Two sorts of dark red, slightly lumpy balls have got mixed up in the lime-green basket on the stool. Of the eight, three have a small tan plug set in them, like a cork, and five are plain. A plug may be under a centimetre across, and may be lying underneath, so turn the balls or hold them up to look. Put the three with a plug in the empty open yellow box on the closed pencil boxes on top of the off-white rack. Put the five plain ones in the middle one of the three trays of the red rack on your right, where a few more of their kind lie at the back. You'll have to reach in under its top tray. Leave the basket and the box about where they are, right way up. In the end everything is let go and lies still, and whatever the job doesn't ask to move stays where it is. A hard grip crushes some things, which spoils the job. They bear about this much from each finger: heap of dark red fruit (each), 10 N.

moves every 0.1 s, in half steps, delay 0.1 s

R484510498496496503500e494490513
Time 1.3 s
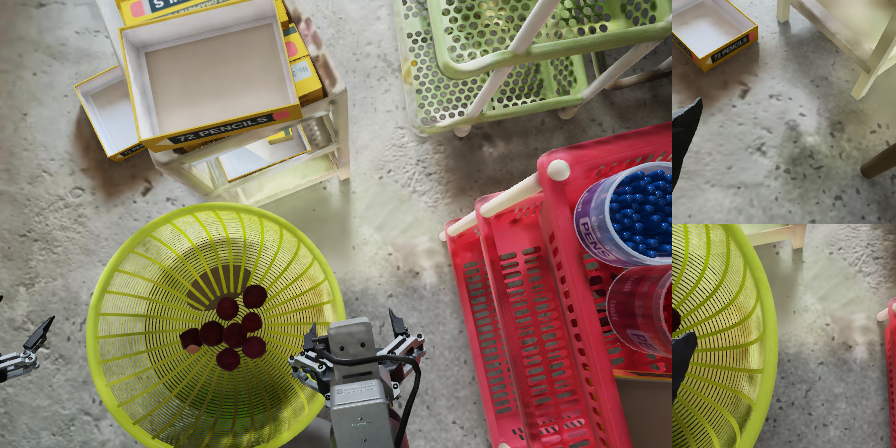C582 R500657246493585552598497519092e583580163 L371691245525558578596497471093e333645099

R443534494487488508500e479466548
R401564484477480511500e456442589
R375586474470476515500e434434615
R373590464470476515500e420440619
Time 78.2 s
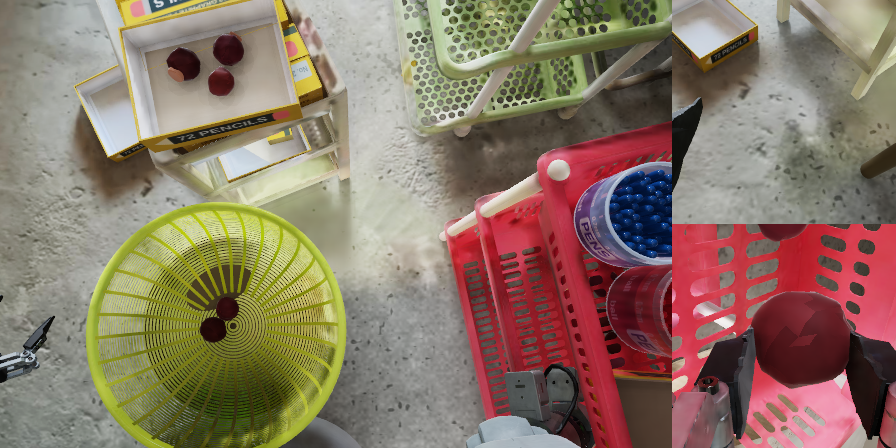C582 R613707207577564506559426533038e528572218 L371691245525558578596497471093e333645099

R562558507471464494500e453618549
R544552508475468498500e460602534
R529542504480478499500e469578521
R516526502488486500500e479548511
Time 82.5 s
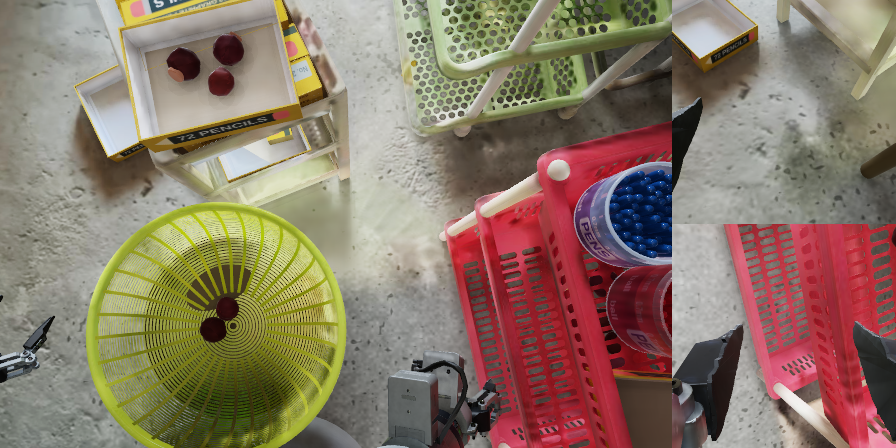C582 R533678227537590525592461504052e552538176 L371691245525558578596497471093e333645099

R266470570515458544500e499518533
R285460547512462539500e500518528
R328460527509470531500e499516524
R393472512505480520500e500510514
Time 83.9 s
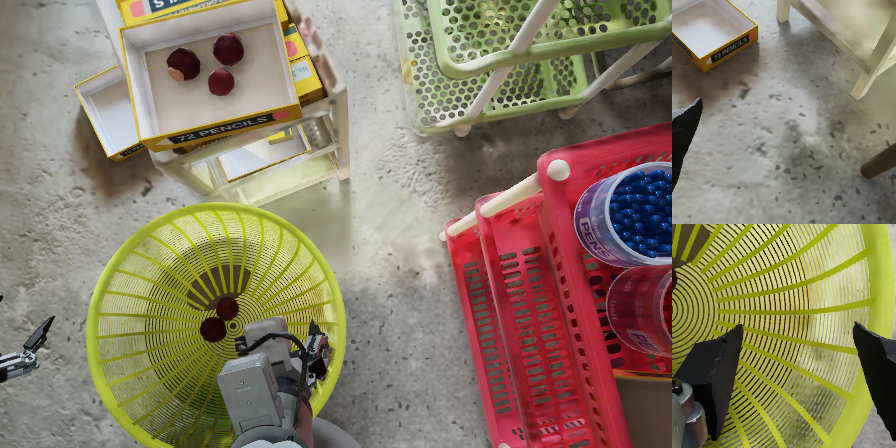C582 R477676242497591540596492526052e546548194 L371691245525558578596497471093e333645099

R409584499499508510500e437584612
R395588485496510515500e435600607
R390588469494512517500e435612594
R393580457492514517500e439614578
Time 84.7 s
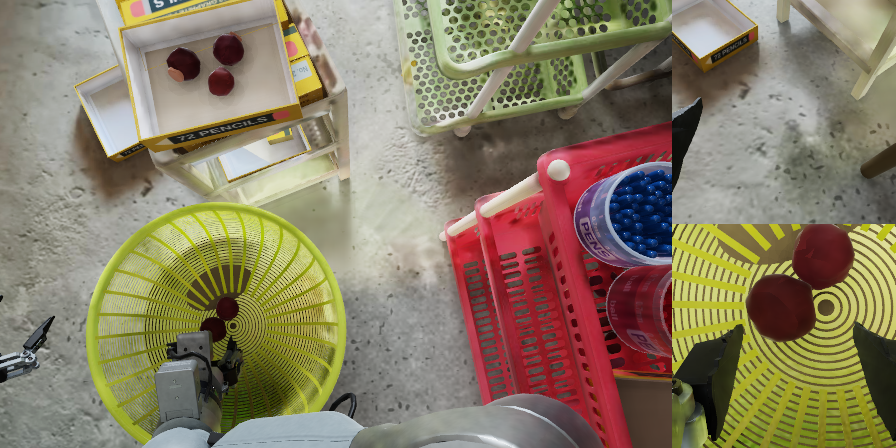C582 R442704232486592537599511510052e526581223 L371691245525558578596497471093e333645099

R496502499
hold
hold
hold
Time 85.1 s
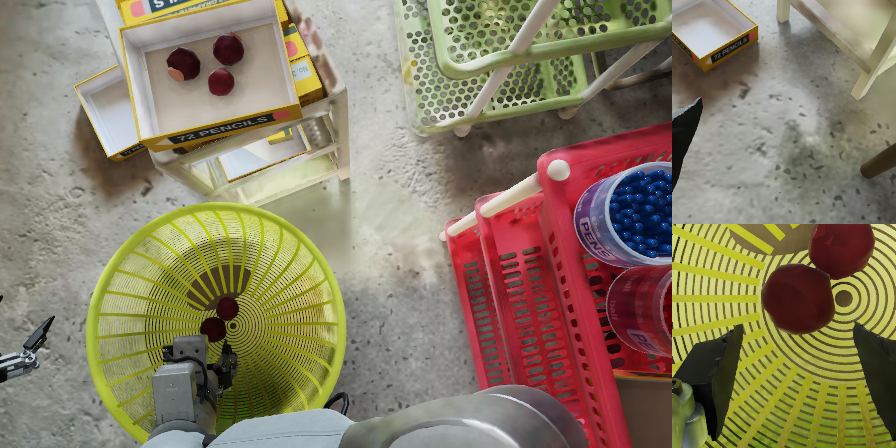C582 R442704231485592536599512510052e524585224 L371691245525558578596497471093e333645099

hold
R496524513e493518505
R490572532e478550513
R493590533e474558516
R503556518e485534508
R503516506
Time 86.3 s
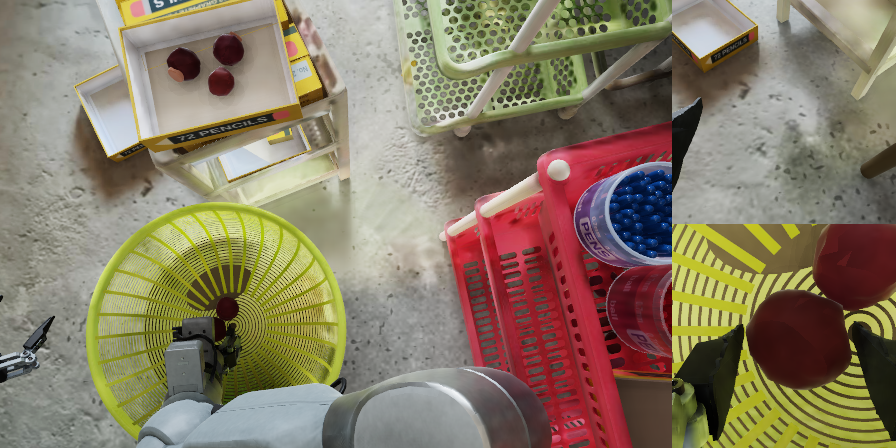C582 R440716237485592536599512510049e522592226 L371691245525558578596497471093e333645099

R500500500500500500492e518522497
R500500498498502500492
R500498500500500500492
R498496502502500500493
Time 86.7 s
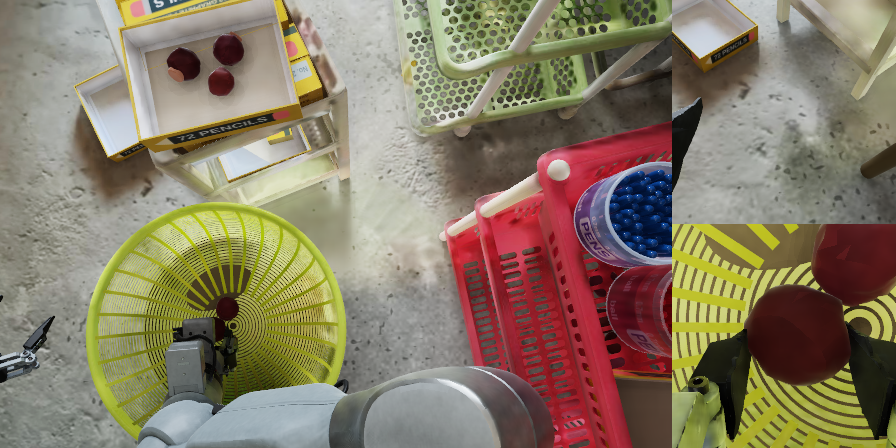C582 R440717236486592536599511510040e523594226 L371691245525558578596497471093e333645099

R498498502500500500495
hold
hold
hold
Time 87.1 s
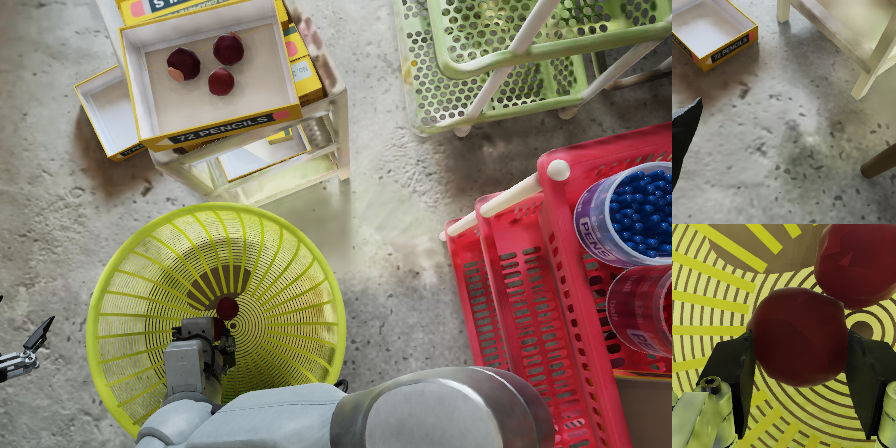C582 R440716236486592536599512510037e523594225 L371691245525558578596497471093e333645099

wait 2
R500494502502496500500e498492500
R496478503505482495500e494468499
R496458501509466491500e487434496
R497440496512450486500e480402489
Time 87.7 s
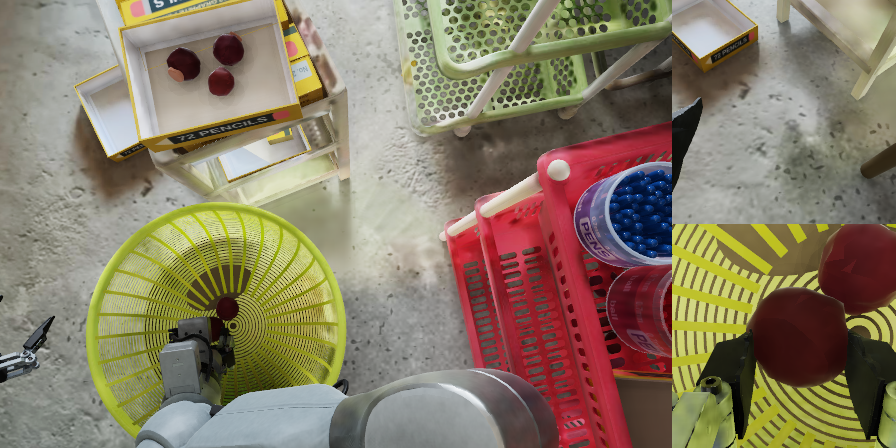C582 R439712237484591537597508522037e522586224 L371691245525558578596497471093e333645099

R515432492513440478500e476376477
R540428484512436468500e472360462
R568428482512436458500e470352446
R596428482511440450500e467352428
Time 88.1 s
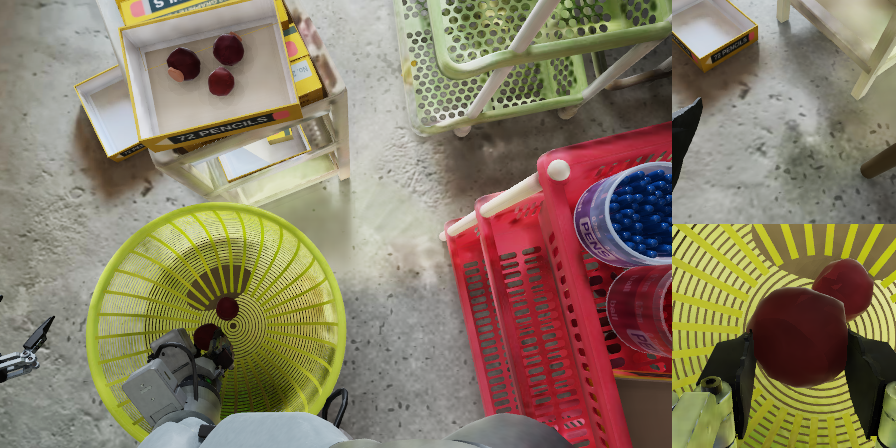C582 R445698234487592537577486563037e517562217 L371691245525558578596497471093e333645099

R625428482508446444500e467356412
R645426485507454440500e469368399
R656424487507466440500e471386395
R652424488504476445500e473406399
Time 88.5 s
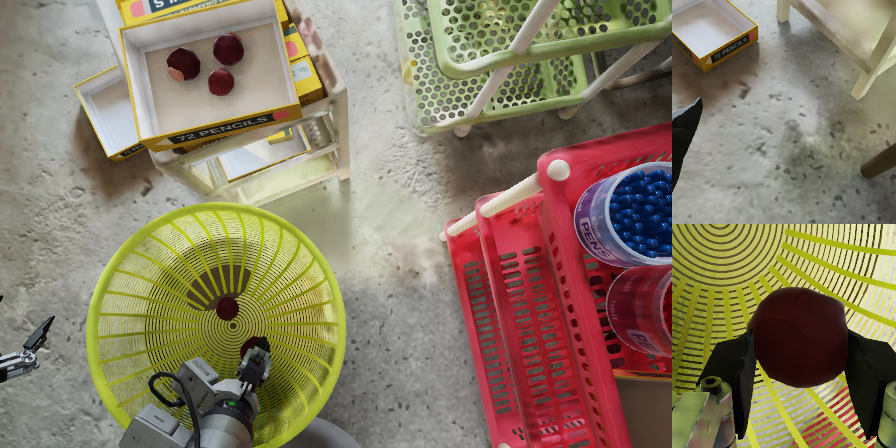C582 R473684231511591541540458582037e511537201 L371691245525558578596497471093e333645099

R634428489503484451500e479426408
R604440491505492463500e481448428
R564462493503496477500e487470455
R528484496501500492500e495488479
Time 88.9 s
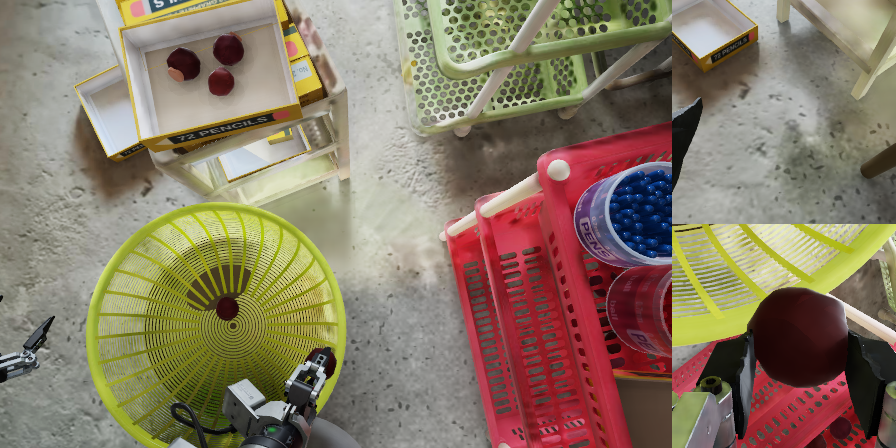C582 R494672229531584544521449583037e508526187 L371691245525558578596497471093e333645099

R508496499
hold
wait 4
R511500504500506502500e506500497
R538496513505522507500e525500494
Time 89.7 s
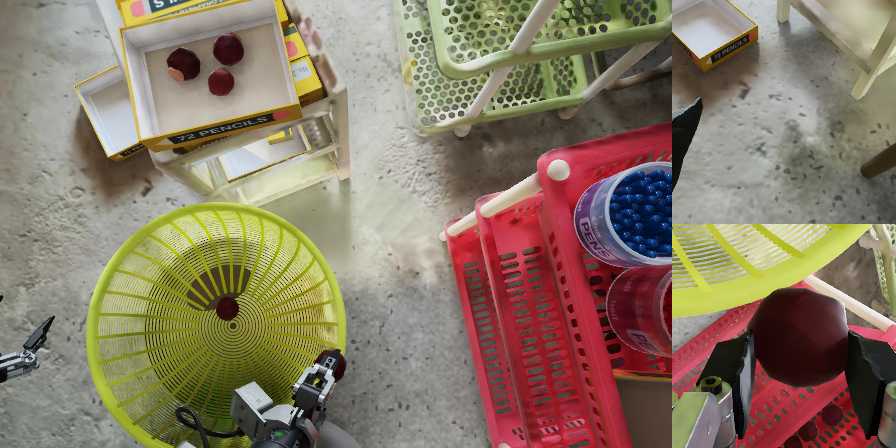C582 R495672229532584544522449583037e510524184 L371691245525558578596497471093e333645099

R576492523512544514500e551500487
R613492526519564517500e574502481
R646498515521578519500e589508475
R669506494521588521500e600512467
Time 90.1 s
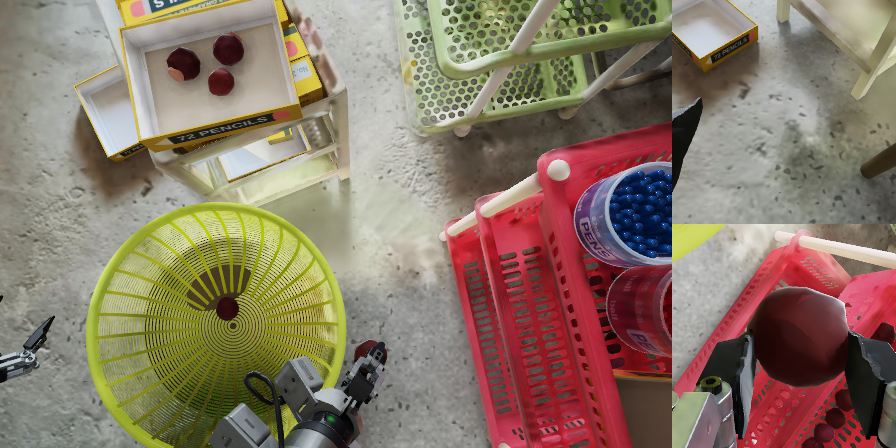C582 R516671233539584538559445560037e521525181 L371691245525558578596497471093e333645099

R683514465521592517500e603518461
R679524436518592514500e597524462
R659534412512586510500e588528465
R630536404507574505500e576530469
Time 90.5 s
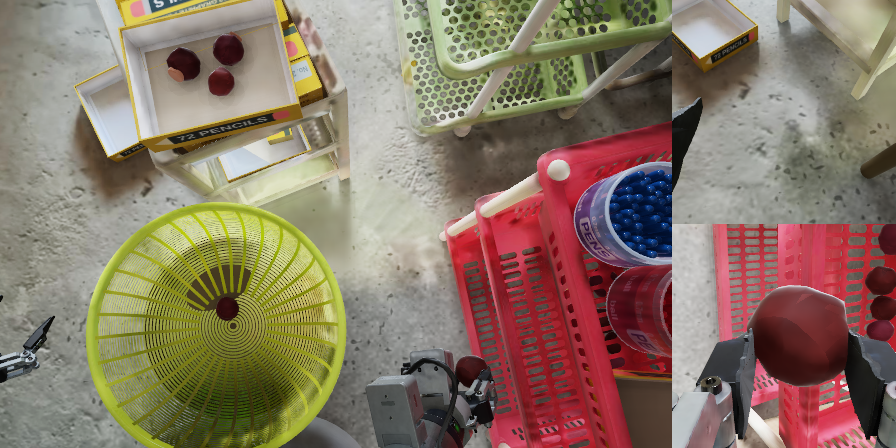C582 R552676221549585520586449504037e539529174 L371691245525558578596497471093e333645099

R595530413504558501500e557526478
R554520442500534502500e534516485
R523508476500514500500e515506492
R506502497
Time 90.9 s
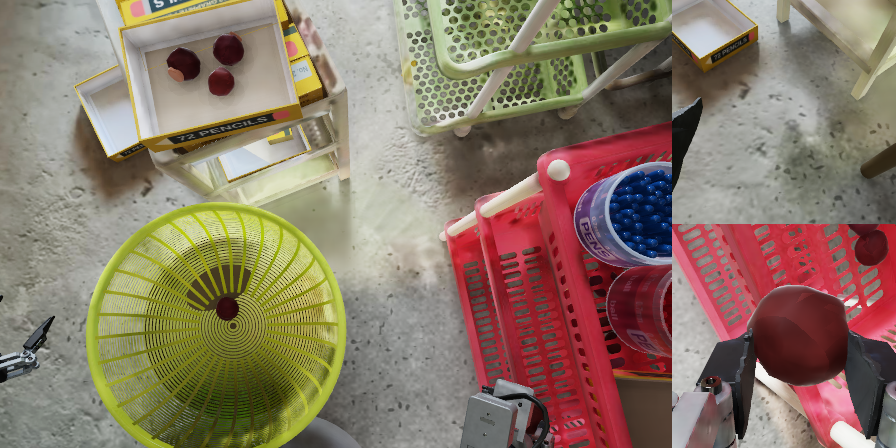C582 R565680208552585507584450479037e548533170 L371691245525558578596497471093e333645099

hold
hold
hold
R504504499e499502504
R517512493495502497500e491504522
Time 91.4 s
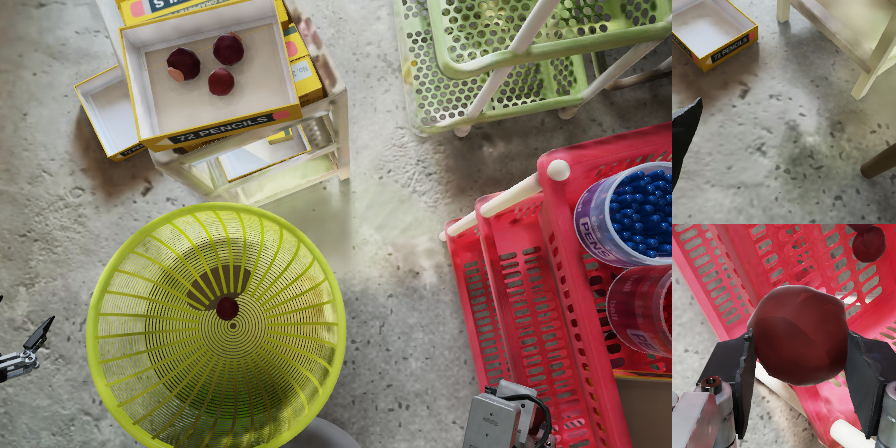C582 R565680208552585507584450479037e548533172 L371691245525558578596497471093e333645099

R538524482491502493500e480508545
R559536473486502490500e468514569
R578544464484502486500e458526589
R594546462481500483500e452540604
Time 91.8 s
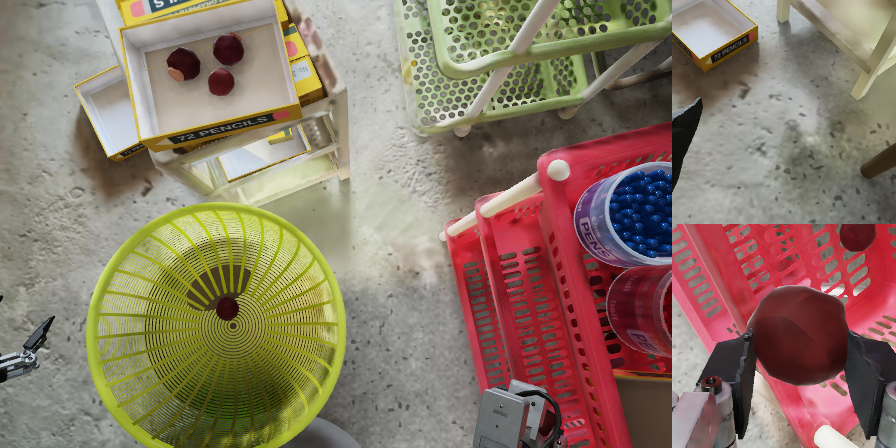C582 R575687204557582500581444482037e542537184 L371691245525558578596497471093e333645099

R605546458479496479500e446556613
R612544462477490479500e439576620
R612542465475486479500e432592619
R611538474475480479500e431610611
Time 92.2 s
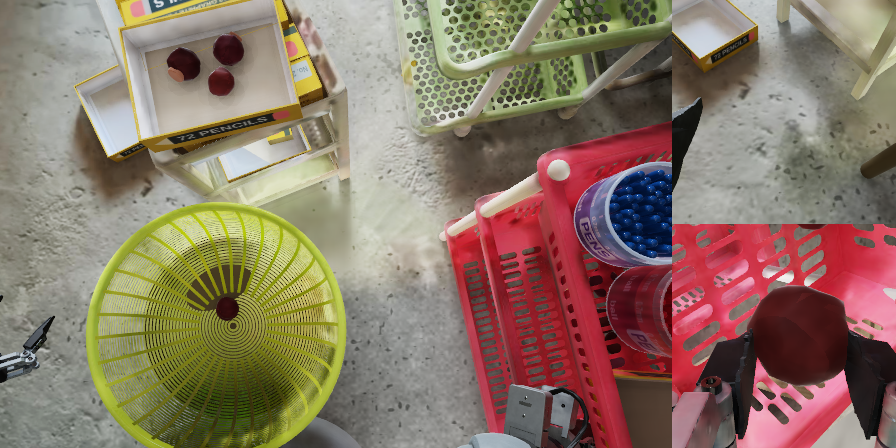C582 R596696196568573492573432496037e531551205 L371691245525558578596497471093e333645099

R605538483473474482500e430626599
R592538491472470486500e430634585
R577542503472468490500e431638567
R560544507471466494500e436636550
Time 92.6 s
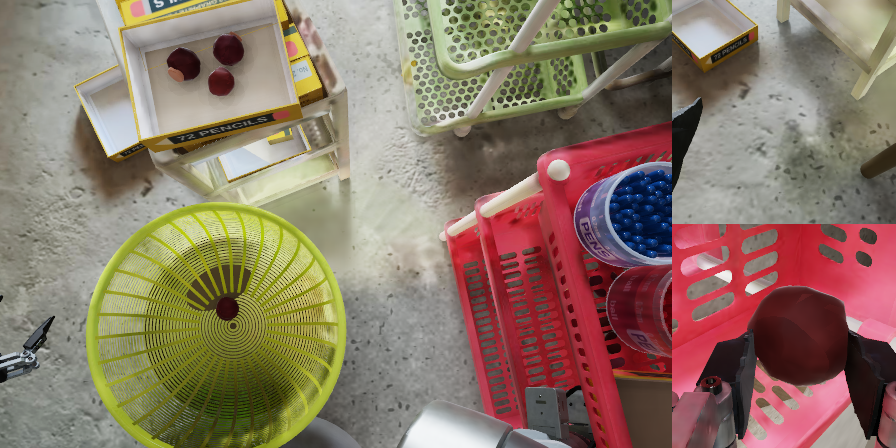C582 R614705195576565494565427523037e517575222 L371691245525558578596497471093e333645099

R544548510473468496500e442628533
R530548510476472499500e448614520
R516546510478476501500e457594510
R509534509484480502500e468570503
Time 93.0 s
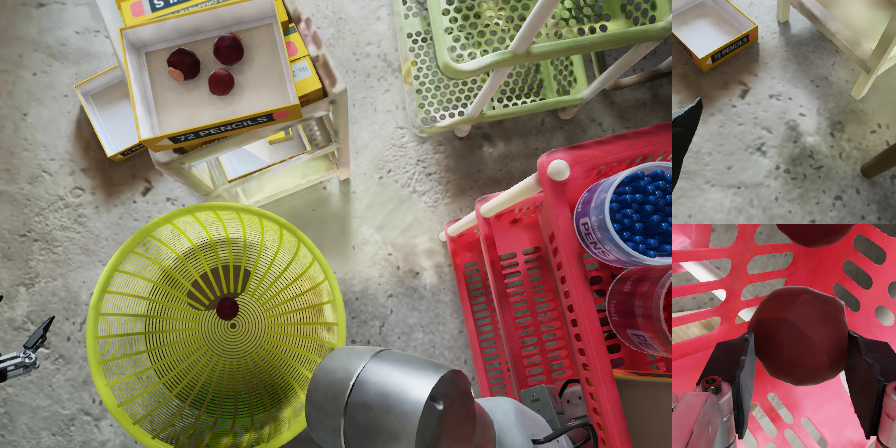C582 R619715197577564498557433547037e507596228 L371691245525558578596497471093e333645099

R505522505490488501500e482542501
R506506499496496499500e492518499
hold
hold
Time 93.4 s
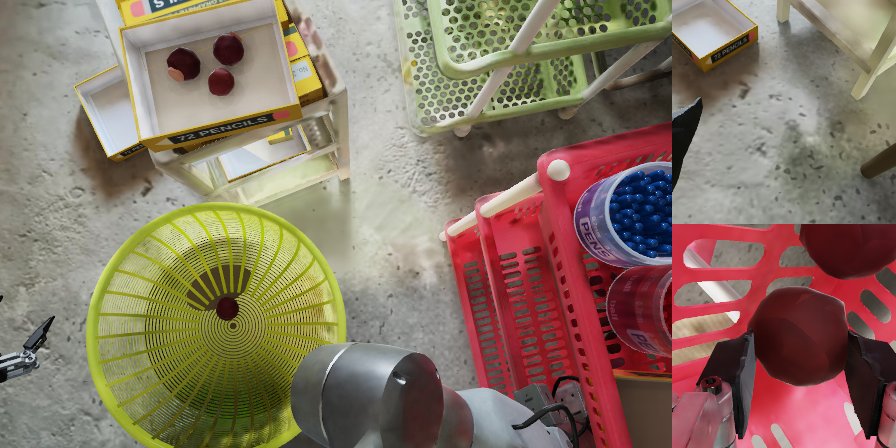C582 R620718197576565500555435552037e504604229 L371691245525558578596497471093e333645099

hold
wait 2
R500500502500500500514
R500498500500500500514
R500498500498500500511e522478499
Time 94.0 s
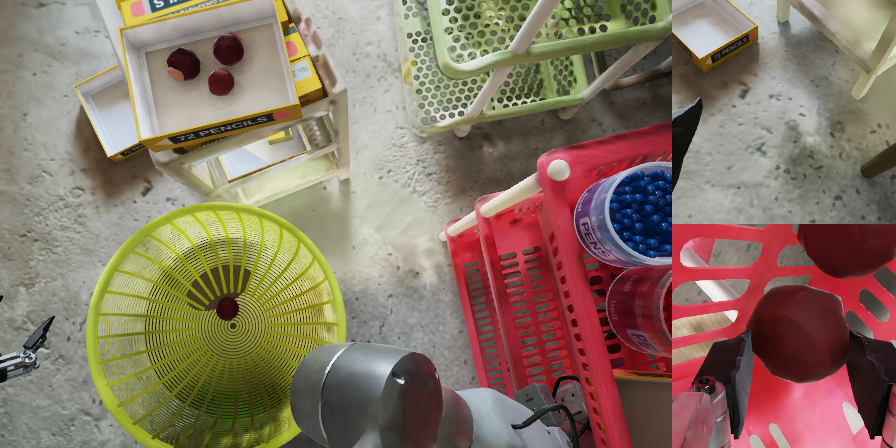C582 R620717197576565500555435553047e505603229 L371691245525558578596497471093e333645099

Re522478499
hold
hold
hold
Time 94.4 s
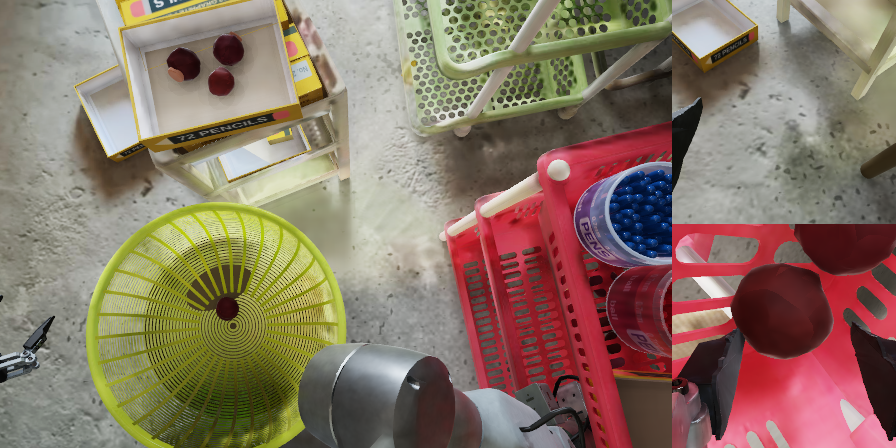C582 R620717197576565499555435553050e506601228 L371691245525558578596497471093e333645099

hold
R500496500502502500500e510488499
R498484498508508499500e516468498
R493468495514514498500e526442496
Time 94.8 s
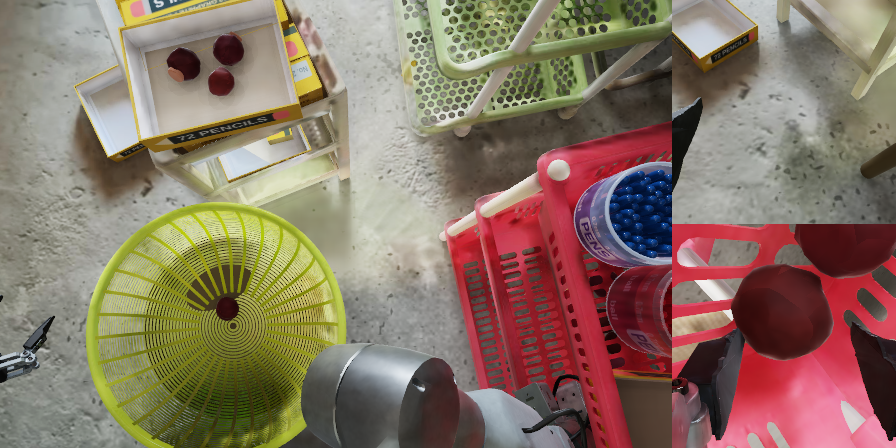C582 R620716198576565499556434550050e509597228 L371691245525558578596497471093e333645099

R487454492520522497500e537414489
R474448490524528499500e547390479
R458448492527532502500e556372466
R440450493527534506500e563362448
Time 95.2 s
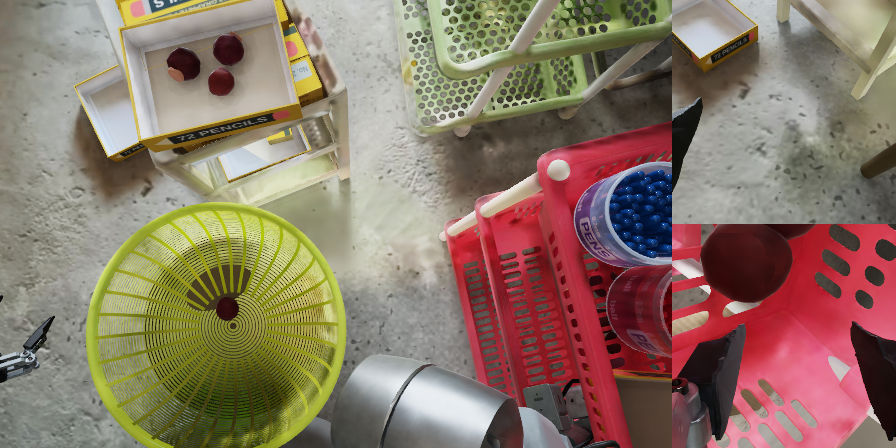C582 R616706196577564495562427528050e517579223 L371691245525558578596497471093e333645099

R421454499530532510500e567360430
R404458508529530516500e570364411
R391458514527528520500e570372395
R387456527527522520500e568388383
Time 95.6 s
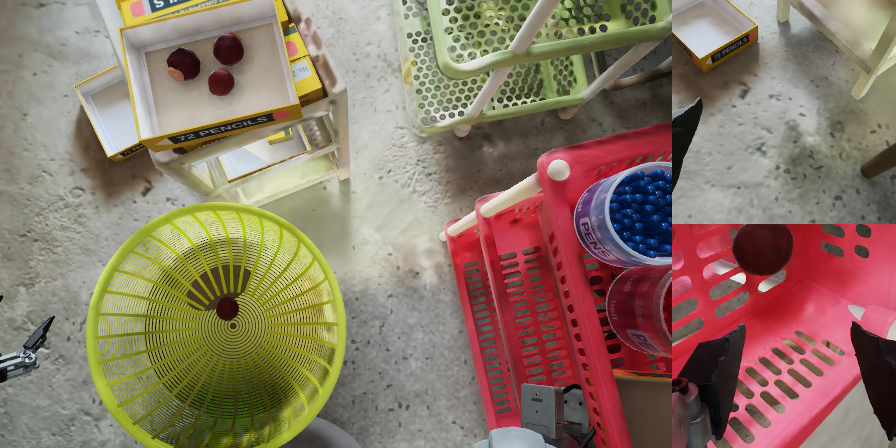C582 R599696197570571492571430499050e530553207 L371691245525558578596497471093e333645099

R382456533526514523500e565408379
R384454537524508523500e561426378
R392450536521504521500e554444383
R406452534519500517500e547462394
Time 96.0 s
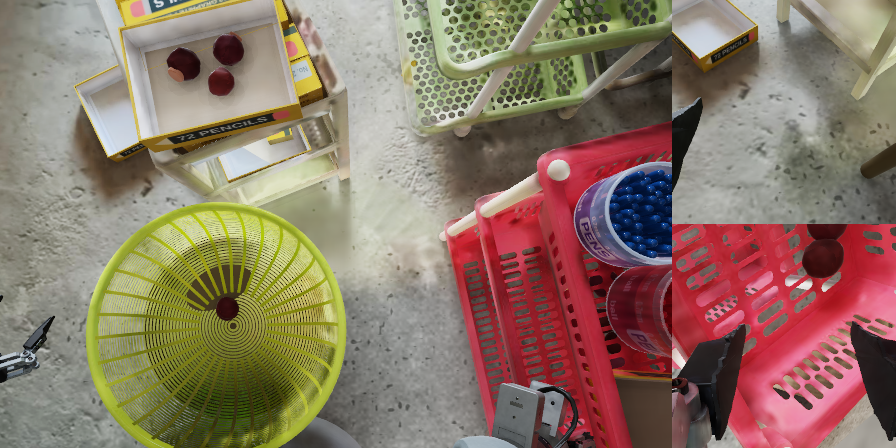C582 R577687203559581499580442482050e542537185 L371691245525558578596497471093e333645099

R421458530514498514500e540476411
R440468521512496512500e529486435
R464480515507496507500e516492459
R484492504e508498483
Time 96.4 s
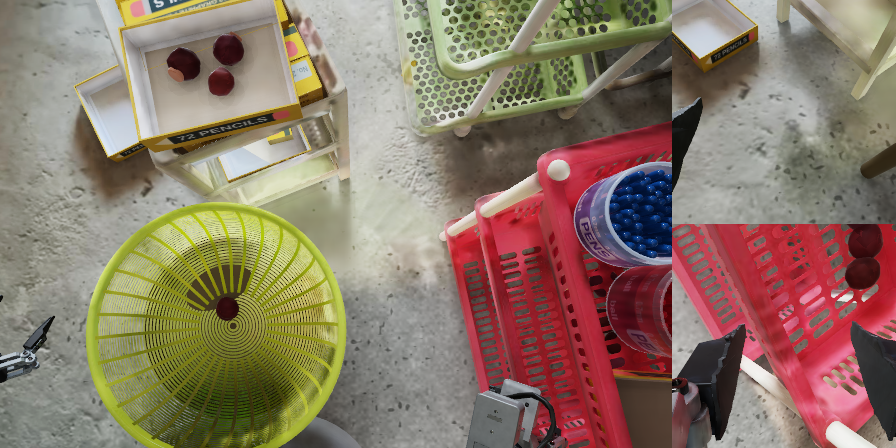C582 R566680208553585507584450479050e548533172 L371691245525558578596497471093e333645099

R496498501
hold
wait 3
R485500510502496502500e500500500
R447502542507488509500e499502506
